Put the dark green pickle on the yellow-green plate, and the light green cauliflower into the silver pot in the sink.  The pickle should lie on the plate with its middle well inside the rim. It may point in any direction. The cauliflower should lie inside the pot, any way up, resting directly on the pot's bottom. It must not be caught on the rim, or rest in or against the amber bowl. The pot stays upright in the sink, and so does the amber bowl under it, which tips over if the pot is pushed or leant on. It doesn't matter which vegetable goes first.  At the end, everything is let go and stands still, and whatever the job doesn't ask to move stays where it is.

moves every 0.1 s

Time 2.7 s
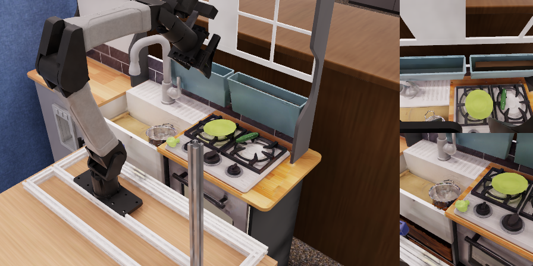C536 R500643516548570553574500432073

R506507496500502501500
R512514492499504501500
R518526486498506503491
R521539479495507505491
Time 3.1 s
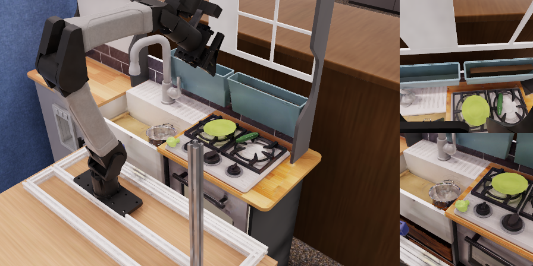C536 R505642515553566553570501429063

R518547478493506507500
R518553478492506509496
R519554478493506509493
R517553478493506509500
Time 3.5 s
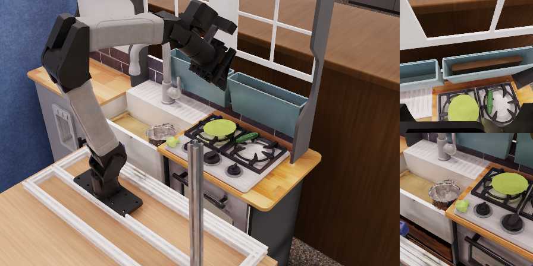C536 R514651509556569547564501423055

R516554477493506509496
R515552478493505509494
R513551478493505509500
R507544482494504508500
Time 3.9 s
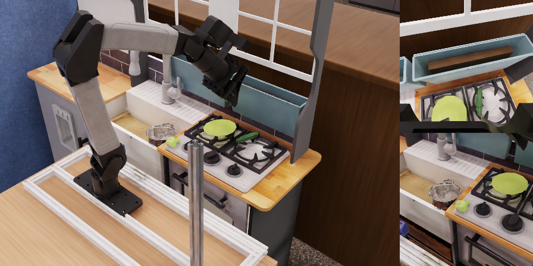C536 R522660504557572541558500419049

R503540484495503508495
R502537485495503508495
R501537485495502508500
R499536486495502508500
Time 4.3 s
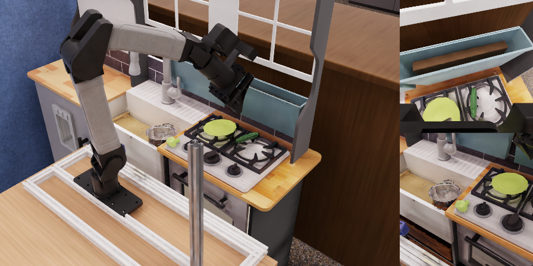C536 R525664502557573538555500417043

R498534487495502507500
R497532488496502507500
R496532488496502507500
R496533487495502508500
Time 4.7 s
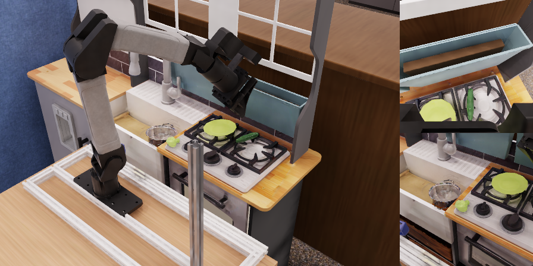C536 R527666501557573537554500416043

R496533488495501508500
R495530489496501507500
R493526490496501506500
R492524491496500506500
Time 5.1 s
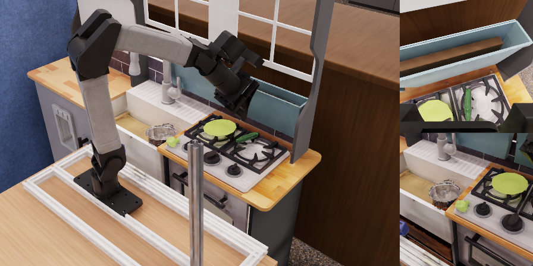C536 R528668500557574536553500415043

R491525491496500507500
R491525491496500507500
R491525492496500507500
R492521493497500506500
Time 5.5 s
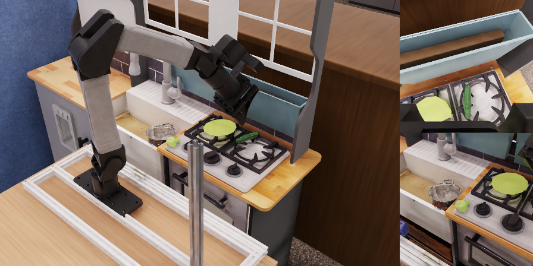C536 R527671499554576534553500415043

R494513495498500504500
R497505497
R499502499
R499501500
hold
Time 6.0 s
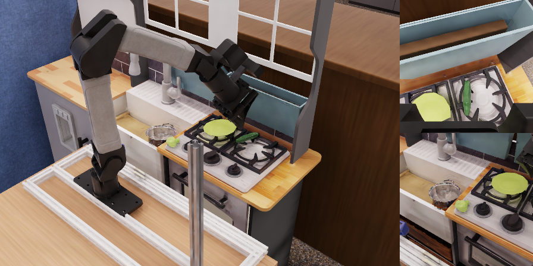C536 R526673498553578534553500415043

hold
hold
hold
R508504504501501498500
R516508508502501496500
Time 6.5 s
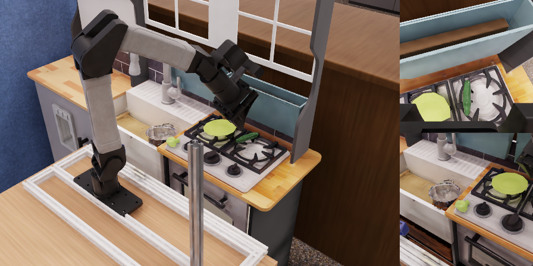C536 R527674498553577534553500415043

R525513512503502494500
R526518513504502493500
R517523508501502498500
R506527503498502504500
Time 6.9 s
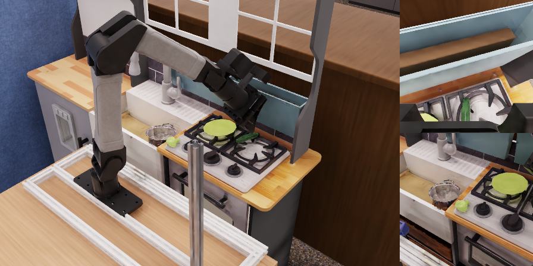C536 R534681502557574536553500415043

R502523501498502505500
R502517501498502504500
R504507502
R505502502
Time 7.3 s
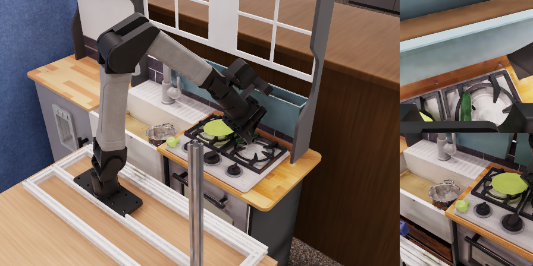C536 R533689501552579533553501415043

R506497503
R506496503
R506496503
R506496503
R506495503
R506495503
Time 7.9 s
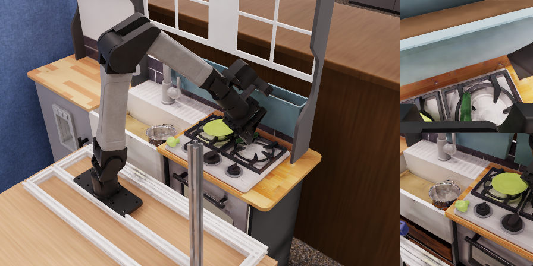C536 R533689502552579533553501415043

R505496502
R504496502
R503497502500501499460
R502497502500500500460
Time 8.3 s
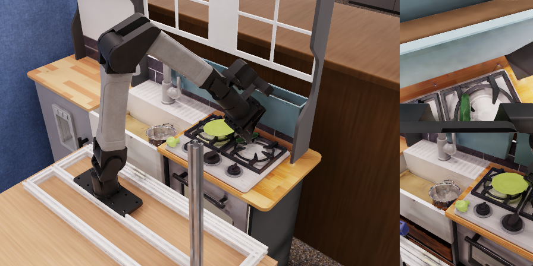C536 R534689501553578532551501414022

R503497502500500500472
R503496502500500499485
R502496502500500499486
R502497501500500500486
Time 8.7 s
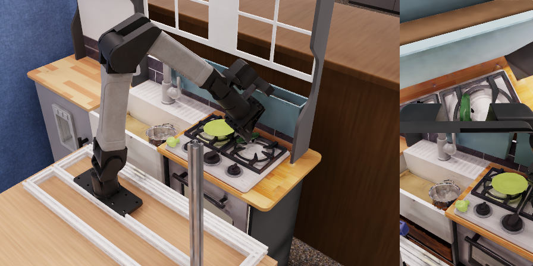C536 R534689501553578532551500414015

R503485502502500497490
R504473503504500493490
R491471510505501493490
R479467518505502493490
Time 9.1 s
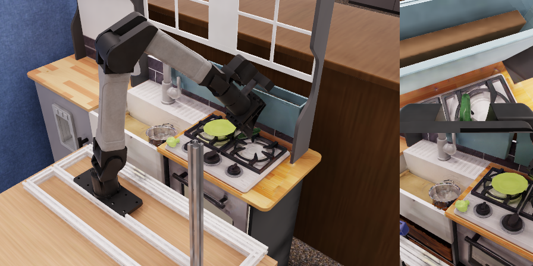C536 R535683503557575533550500414015

R474473519504502494490
R465489517503504499490
R460503511500505502490
R462508508499506503490
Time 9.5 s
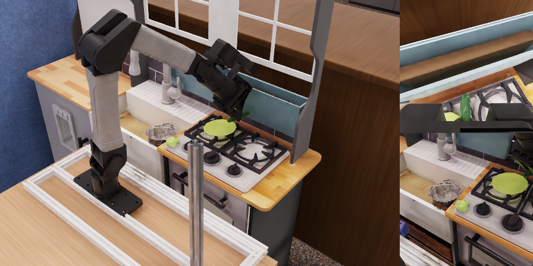C536 R526678512560572535550501413015

R467509505499505503490
R474509502500506503490
R476510499499505503490
R479509497499504502490
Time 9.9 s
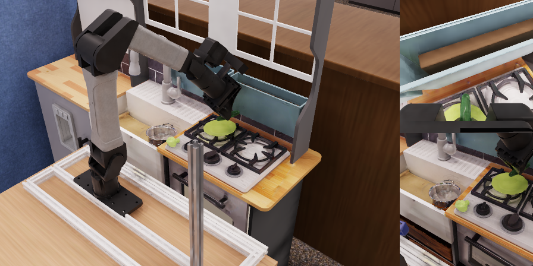C536 R520679516559573533547502412015

R483511495498503503490
R487512492497502503490
R488513492497501503490
R488515493496500504490
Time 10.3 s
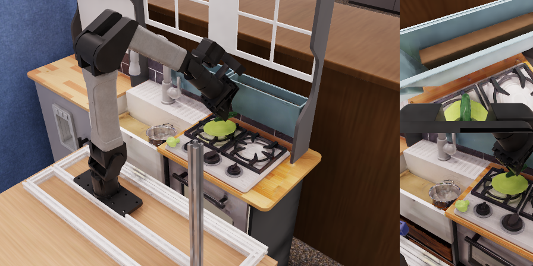C536 R519680516559574531545502411015

R488517493496500504490
R488519493496500504490
R489520493496500504490
R489518493496499504490
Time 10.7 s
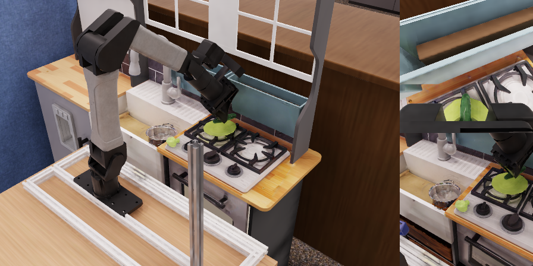C536 R518682516558576530544501410015

R490516493497499504490
R490514493497499503490
R490513493497499503490
R490513493497499503490
R490513493497499503490
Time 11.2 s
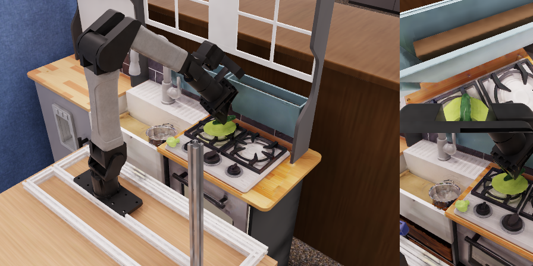C536 R517684515558577529544501410015

R491511494498499503490
R494507497
R497503499
R498501500
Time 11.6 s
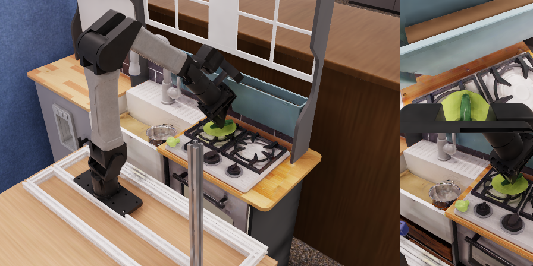C536 R516686514556578527544500410015

R498501501
hold
hold
hold
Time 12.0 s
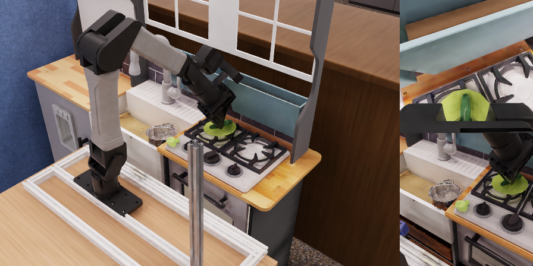C536 R515686514556578528545500410015

hold
hold
hold
R501499500500500499520
R500499500500500499520
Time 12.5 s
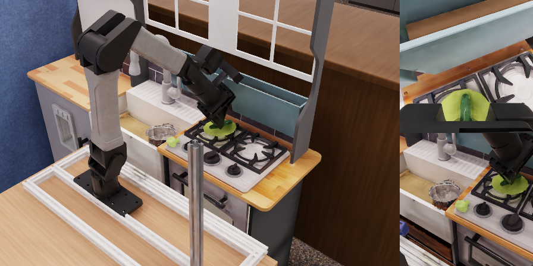C536 R515686514555578528545500411016

R500499500500500499518
hold
R502498500
R502498500
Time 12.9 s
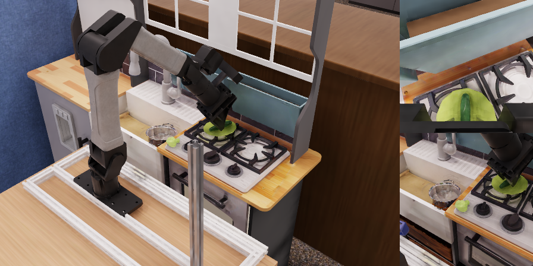C536 R515686514555578528545500411034

R502498499
R501499499
R502489500502501498500
R503479501504501495500
R494469499505501495500
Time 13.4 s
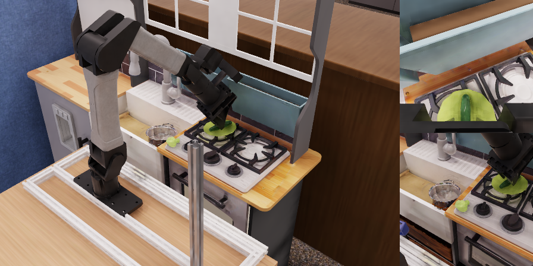C536 R515684514557577529545501411034

R484463495505502495500
R471474491502503499508
R464487487500504503508
R464498486498505506505
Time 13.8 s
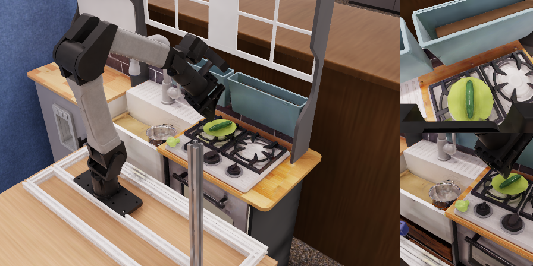C536 R505677512557577530546501411042

R464500485498506507505
R464498486498507506505
R466497487499507505500
R466497488499507505506
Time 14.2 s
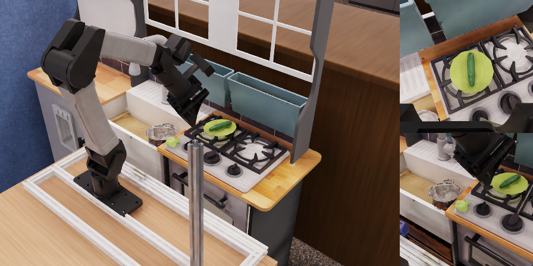C536 R494678507551582525544500410046

R467498487499507505506
R470498488499507505500
R479498492500507503500
R483498494501506503505
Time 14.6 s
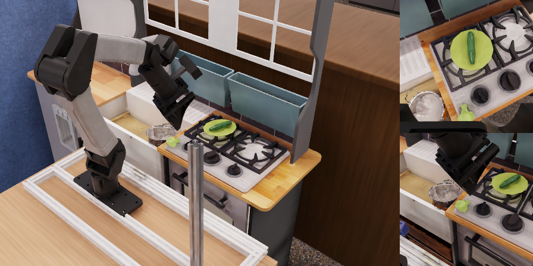C536 R482678503547586520541499409052

R484499493500505503505
R485499492500505503500
R488498494500504502500
R490498495500504501500
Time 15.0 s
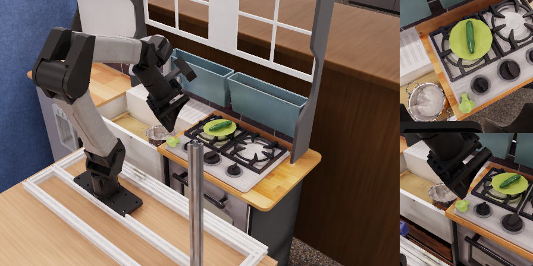C536 R478678501544588518539499408056

R491498496500504501500
R491499495500504501500
R492499495500504501500
R492499495500503501500
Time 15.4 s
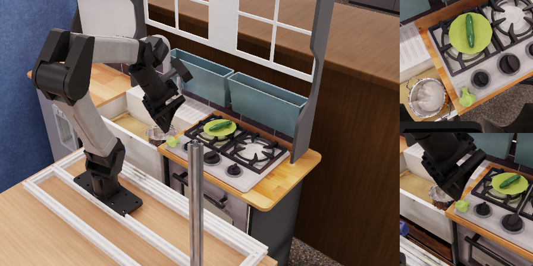C536 R475678501543589517538499407056

R495498496
R497498496
R499498497
R499499497
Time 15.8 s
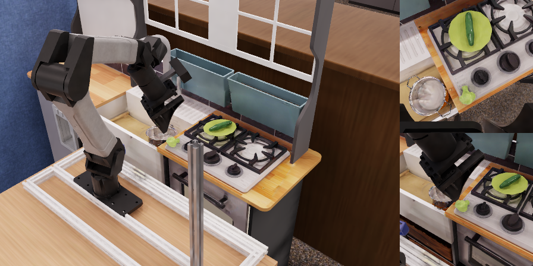C536 R474678500543589517537500407056

R499499497
R499499497
R500498498
hold
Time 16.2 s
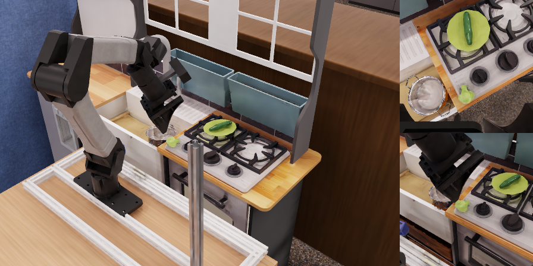C536 R474678500543589516536499407056

hold
hold
hold
R504507501500494500500
R509514503500487500500
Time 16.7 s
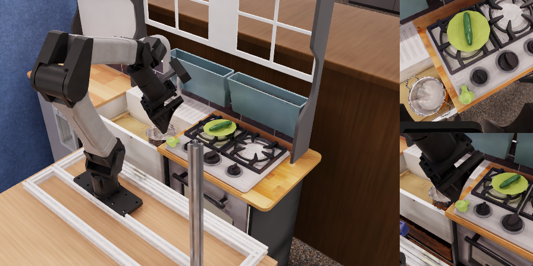C536 R475678500544588518537500407056

R511521503499480501500
R511524501498476502500
R508528501496477502500
R506531501496479503500
